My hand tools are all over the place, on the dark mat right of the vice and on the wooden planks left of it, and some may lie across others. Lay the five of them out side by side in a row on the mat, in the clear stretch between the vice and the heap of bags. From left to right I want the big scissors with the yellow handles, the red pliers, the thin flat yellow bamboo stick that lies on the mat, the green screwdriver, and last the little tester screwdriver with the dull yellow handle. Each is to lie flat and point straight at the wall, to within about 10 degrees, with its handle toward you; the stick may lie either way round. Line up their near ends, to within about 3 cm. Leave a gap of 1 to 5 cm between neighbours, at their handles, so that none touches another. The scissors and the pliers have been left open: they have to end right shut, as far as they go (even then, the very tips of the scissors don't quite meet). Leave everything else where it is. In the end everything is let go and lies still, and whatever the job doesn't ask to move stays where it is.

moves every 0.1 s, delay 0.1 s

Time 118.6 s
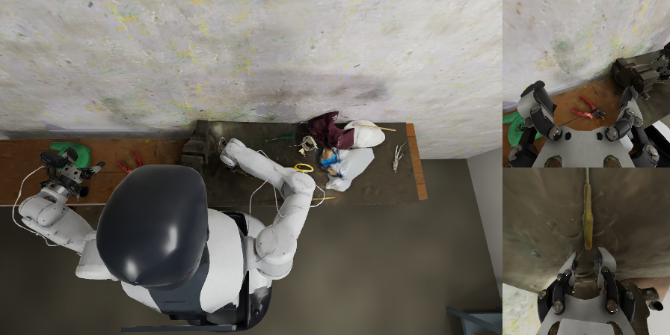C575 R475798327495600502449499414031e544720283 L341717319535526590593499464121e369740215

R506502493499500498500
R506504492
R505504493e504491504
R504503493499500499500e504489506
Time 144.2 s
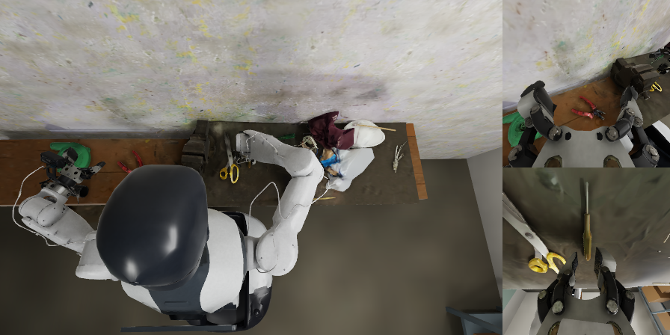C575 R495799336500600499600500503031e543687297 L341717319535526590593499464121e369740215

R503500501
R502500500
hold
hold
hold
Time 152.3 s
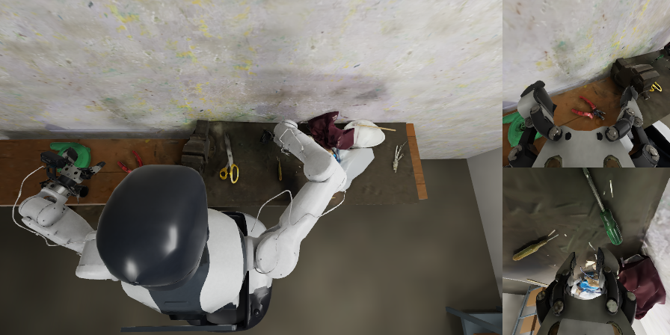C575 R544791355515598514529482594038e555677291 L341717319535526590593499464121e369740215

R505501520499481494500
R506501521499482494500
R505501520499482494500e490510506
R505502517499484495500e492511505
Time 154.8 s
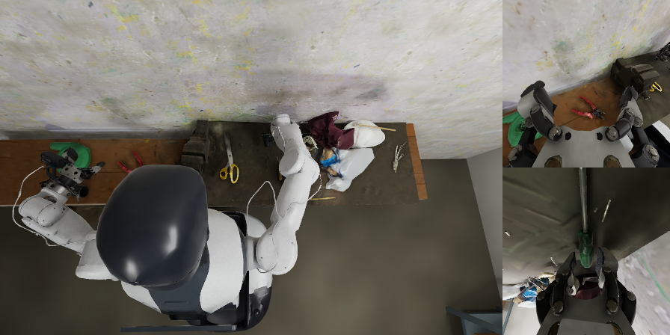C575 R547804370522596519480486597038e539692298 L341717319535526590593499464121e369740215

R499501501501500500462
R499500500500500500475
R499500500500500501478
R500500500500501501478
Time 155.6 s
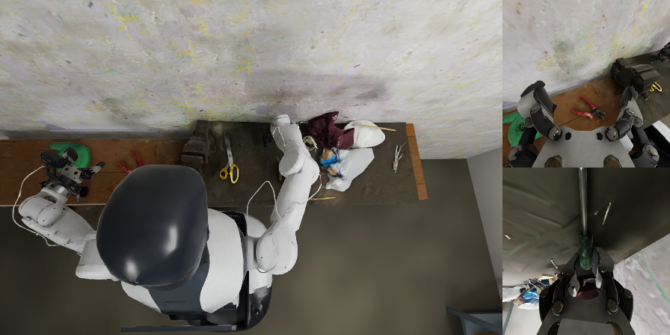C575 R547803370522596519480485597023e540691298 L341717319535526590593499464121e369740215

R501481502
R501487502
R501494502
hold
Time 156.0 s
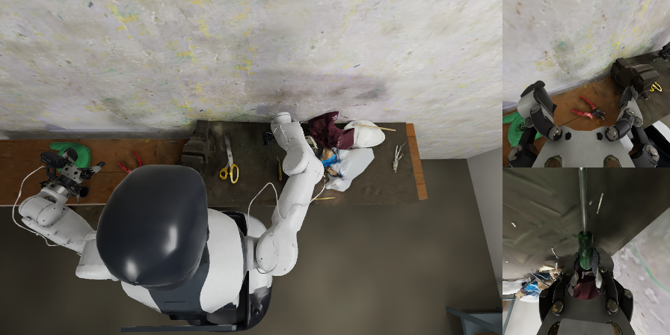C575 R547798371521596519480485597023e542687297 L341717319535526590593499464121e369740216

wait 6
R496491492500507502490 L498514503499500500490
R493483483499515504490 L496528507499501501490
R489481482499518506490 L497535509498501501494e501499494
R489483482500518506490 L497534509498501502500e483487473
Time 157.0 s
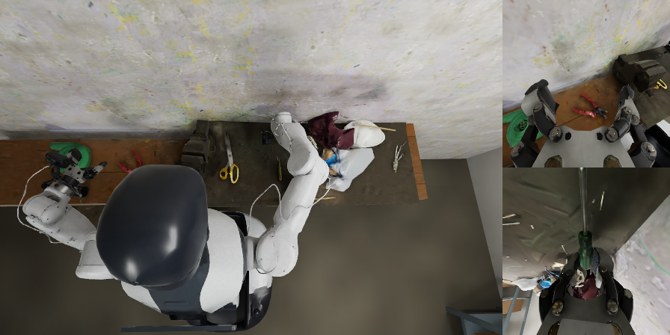C575 R545793365520597514499486599023e546683296 L339725321535527590593501464111e368739214

R490487481499518505490 L499538506496503505500
R490490480499518504490 L500541504495505507500
R489495481499518504490 L501540504494506510500e471476480
R489498480498518504490 L501541503493506513500
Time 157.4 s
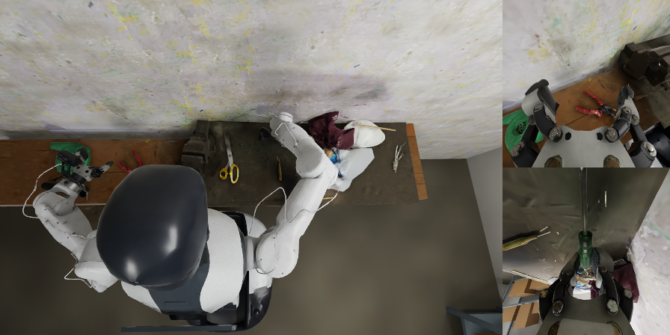C575 R541789357517598508527488596023e551679293 L338739324535534587591509459111e360733206

R491500481498518504490 L502537503493507515500
R490500481498518504490e512506492 L503532503494509515500e475481498
R491501480498519503490e512507492 L503528502493510516500e474479500
R489503478497519503490 L502528500493510516500
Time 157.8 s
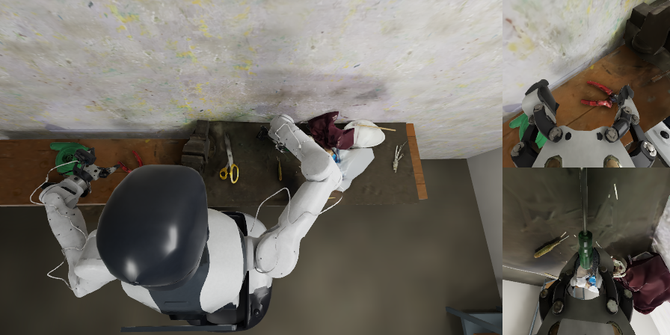C575 R538789349513599501553492585023e555679291 L338753326535550579582525448111e351726205

R489504478497518502490 L503524500494511516500
R490504479497518502490 L504521501494511515500e475477506
R490504478496518502490 L504519501494512514500e471471507
R491504478496519501490 L503521498492513515500
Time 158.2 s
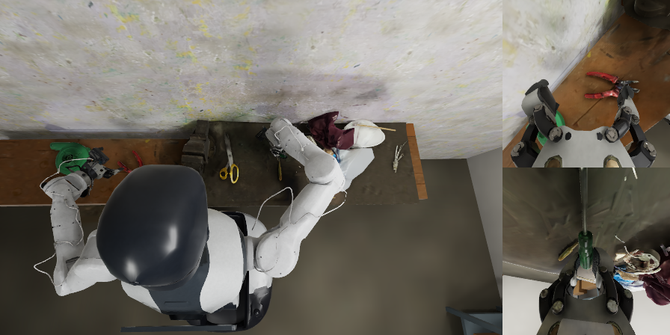C575 R534790341510599493574497567023e558681289 L339761327534564569566537434111e342719208

R490505479497519501490e508510493 L503520498492513514500
R490505478497518501490e509511492 L504517500494513513500e475469516
R489506477496518501490 L504516500494514513500e473463518
R490506478495518500490 L502519496492515514500
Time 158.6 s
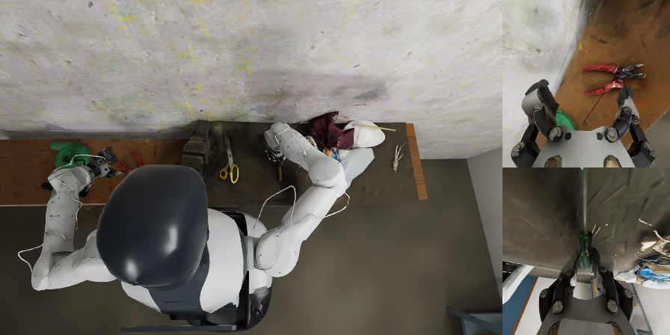C575 R531791334507599488588500548023e561683287 L340767327532575558547541422111e334709213

R490506478495519499490 L503518497492514512500
R491507478496519499490 L503515499493515511500e483466529
R490513478496518499490 L503514500493516510500e484463532
R491518478495518499490 L500515498493516511500
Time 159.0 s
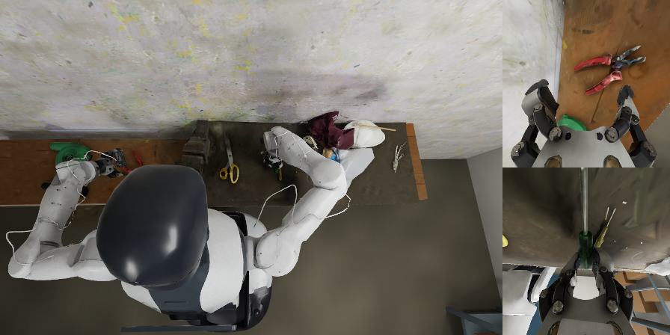C575 R527794324503598480598501518023e562687286 L342775326529586541519537409111e327698223

R493526483496513499490 L501514499493516510500
R496532489498508499490e495527499 L504512500493516509500
R498522494499504499490e496520499 L504511503493516507500e502502525
R498510496 L505511502493516506500e501496528
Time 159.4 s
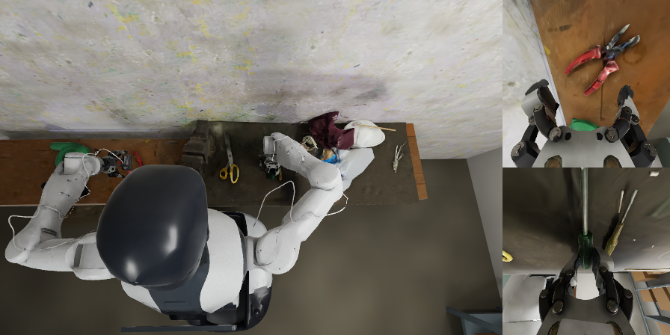C575 R525802319501597476600500505023e561692285 L343780325525593527495529404111e326695232

R499502501 L502510501493516507500
L502510501493517506500
L503511502492517505500
L504511502492517505500
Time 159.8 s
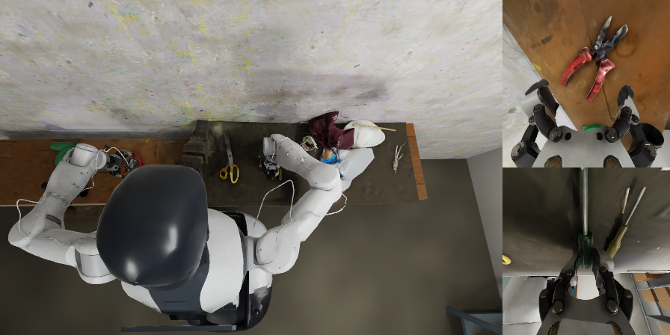C575 R525803319501597476600500504023e561694285 L344785324521597511470517406111e327694243

L504511502492517504500
L504511501492516503500
L502507502495509502500
L502505502497506501500
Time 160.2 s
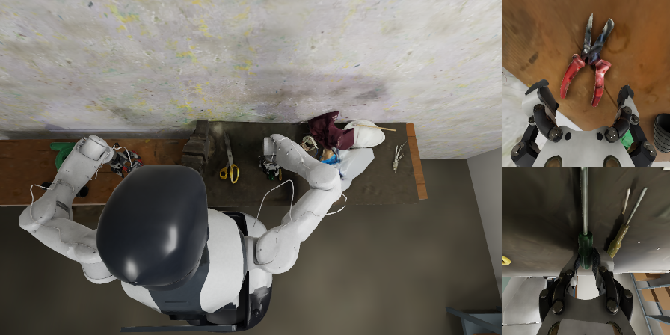C575 R525804319501597476600500504023e561694285 L345790324517598495449505414111e330696254

L500506501498506500500
L502507500498505500500e505497512
L501506500498504500500e504496512
L500505501498505501500
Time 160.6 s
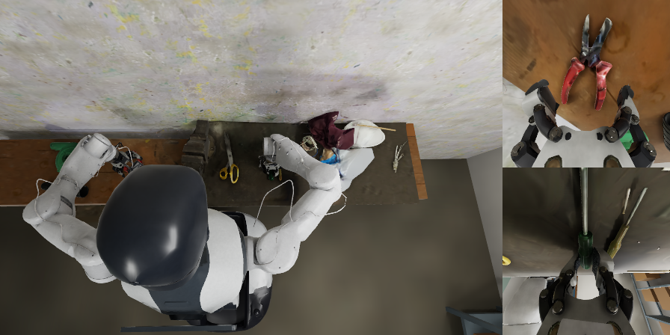C575 R525804319501597476600500504023e561694285 L346793324516598490442502419111e332696259

L500505501498504501500
L501505500498504500500
L501504500498503500500
L500502500
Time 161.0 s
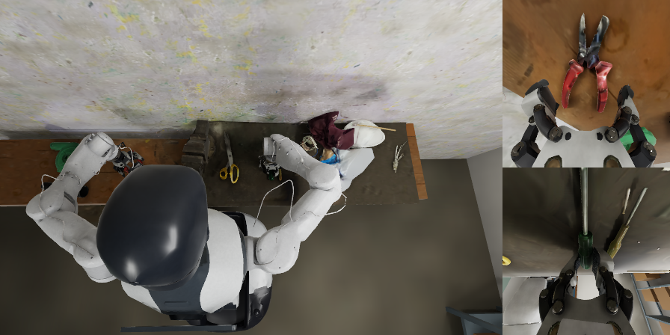C575 R525804319501597476600500504023e561694285 L346794324515598487438499422111e333696261

hold
hold
hold
L499507501
L499513503500501500500
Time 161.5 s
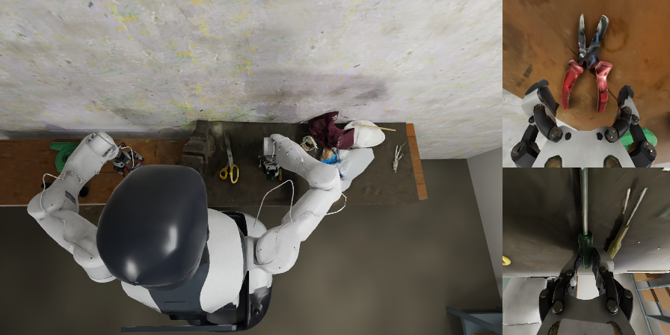C575 R525804319501597476600500504023e561694285 L346795324515598487437499422111e334697263

L500517501
L500517499
L500513498
L500509498
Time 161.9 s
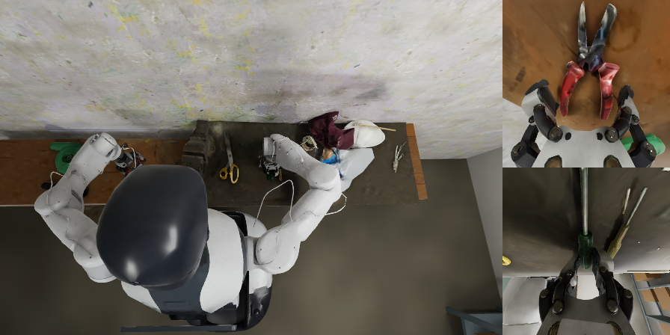C575 R525804319501597476600500504023e561694285 L346801325515598486437499423111e336699264

L500503499500500500485
L500500499500500500485
L499498498499500501475
L500498498499500500482
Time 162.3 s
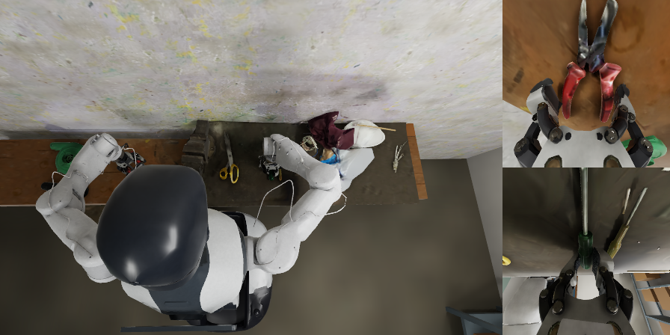C575 R525804319501597476600500504023e561694285 L346801325515598487437499423097e337699264

L501499500500500500475
L502499501500501500482
L503499501501501499471e499495503
L504500501501501499480e499495502
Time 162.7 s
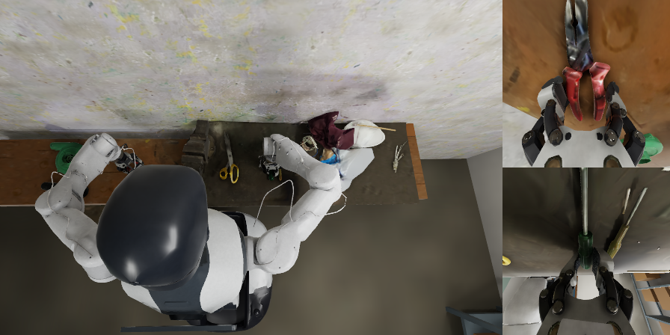C575 R525804319501597476600500504023e561694285 L345801324515598486437498422066e336699264

L502500501500501500486
L502500500500500500486
L501500500500500500486
L501500500500500500514
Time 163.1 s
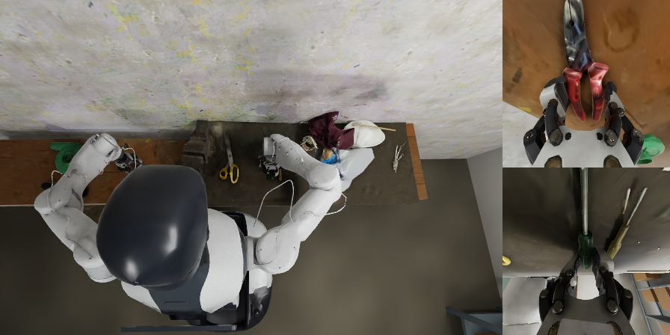C575 R525804319501597476600500504023e561694285 L345801324514598486437498423065e336698265

L501500500500500500506
hold
hold
hold
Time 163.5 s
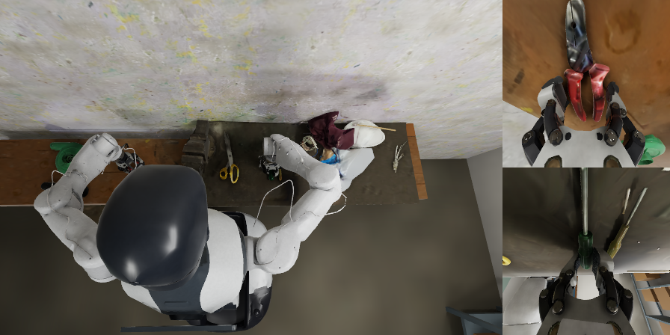C575 R525804319501597476600500504023e561694285 L346801324514598486436498423071e336698265

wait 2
L500491500
L501482501500501500500
L502485505500504500460
L504493506500506500460
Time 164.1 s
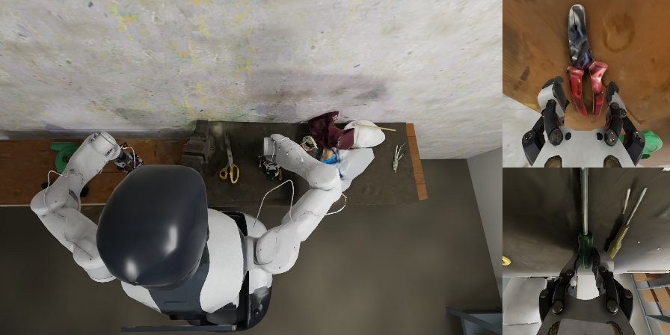C575 R525804319501597476600500504023e561694285 L346796325514598486435498424059e335696265

L506497506500506500469
L505498505500505500488
L504498505500505500500
L504498505500504500500
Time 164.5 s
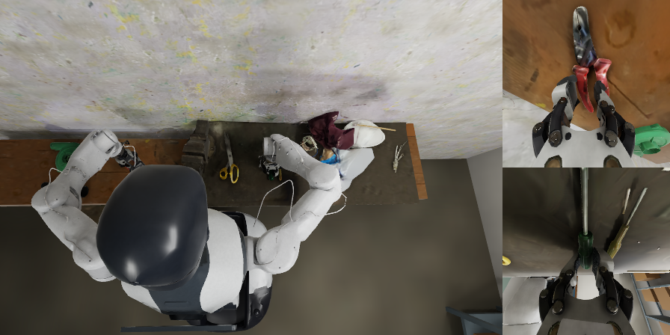C575 R525804319501597476600500504023e561694285 L348795327513598485430498429028e336695267

L504498506500504500500
L503499503
Le502496504
Le501496503
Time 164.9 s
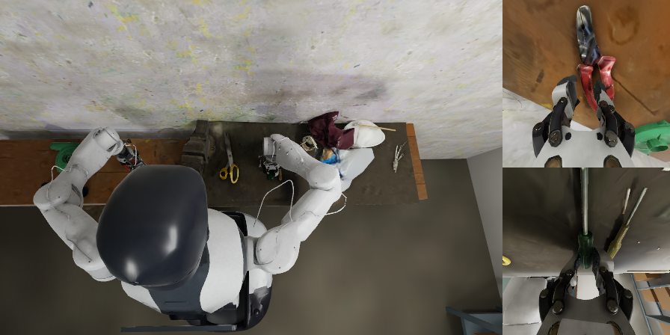C575 R525804319501597476600500504023e561694285 L350795328512598484427498432028e337695269

hold
hold
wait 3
L496503503500492499500
L492506507500484499500
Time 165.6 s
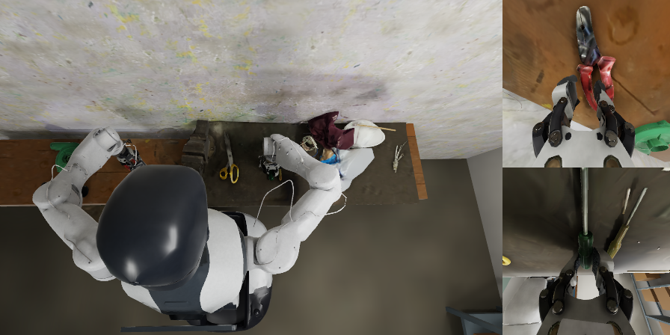C575 R525804319501597476600500504023e561694285 L349795329514598485429499429028e338694269

L492508505500488501500
L497508501500497501500
L501508499
L500508500
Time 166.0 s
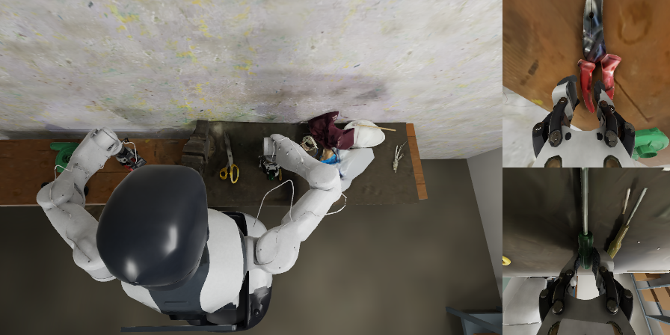C575 R525804319501597476600500504023e561694285 L347798330514598486436498423028e339696270

L500508500
L500507500
L500504500500499500472
L500501501500499500472
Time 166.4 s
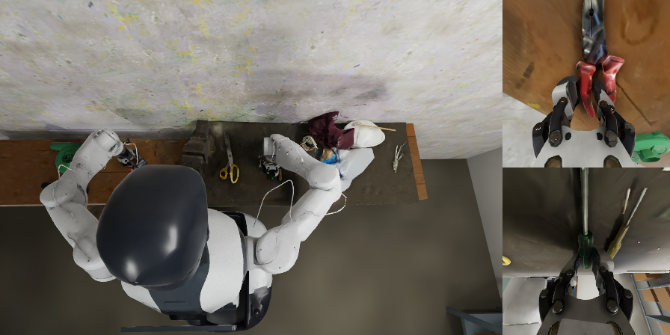C575 R525804319501597476600500504023e561694285 L347800330514598486436498423021e340698270

L500500501500500500480
L500500501500500500480
L500500501500500500480
L498500498
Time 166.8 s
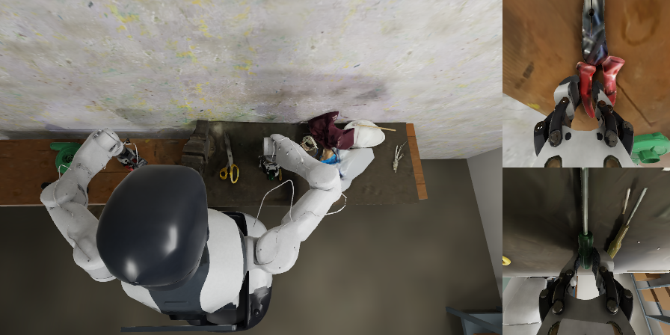C575 R525804319501597476600500504023e561694285 L347800330514598486437498423021e340698270

L497500496
L496500495
L496501496
L497495498
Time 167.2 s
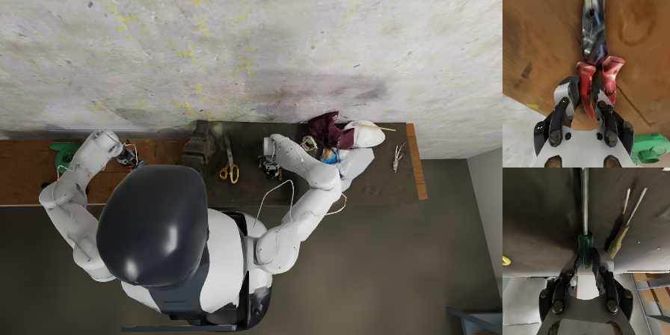C575 R525804319501597476600500504023e561694285 L347800329515598486436499423021e339697269

L498489498
L498484499
L500481501e494484499
L499487502e496488501
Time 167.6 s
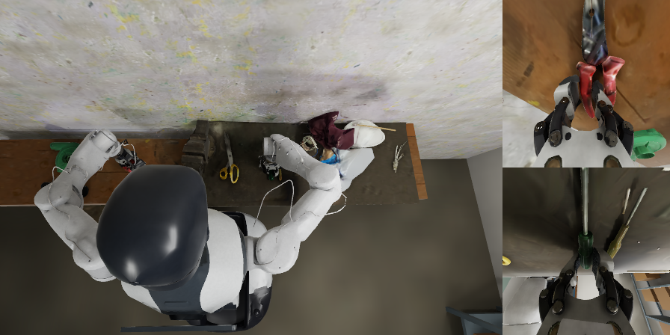C575 R525804319501597476600500504023e561694285 L347796328515598486437499423021e337695268

L498494502
L498498500
L499499500
hold
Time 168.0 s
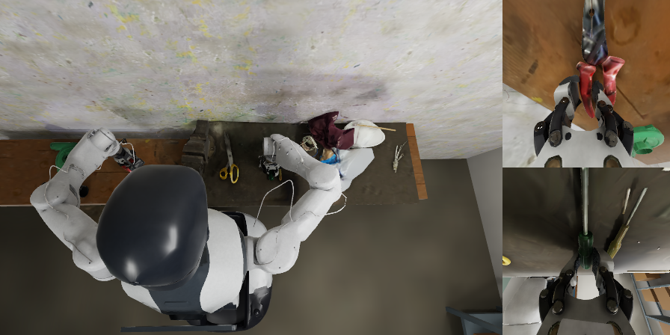C575 R525804319501597476600500504023e561694285 L346795328514598486436498423021e336693268

R500499500500500500514 L507487500500496500490
R500499500500500500514 L516475500500493500490
R501484499500499501500 L523469503501492499490
R503468498500498501490 L525470503501492499490
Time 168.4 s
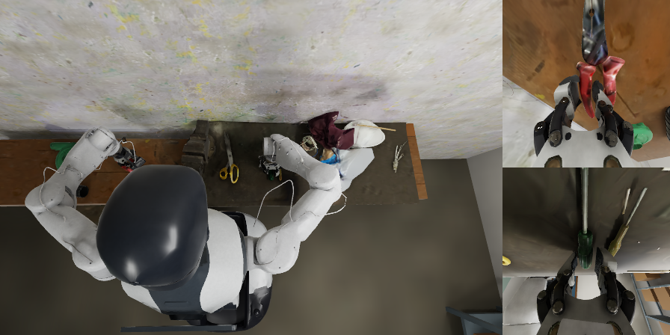C575 R524802319501597475600500505035e563692284 L351787327515598486444497418021e335688267

R513469495502491502488 L524471502501491499490
R521478490503485503492 L518470501501492501490
R527489484502483504500 L516469501501492502490
R528494483502482504500 L519470501500492502490e507457508
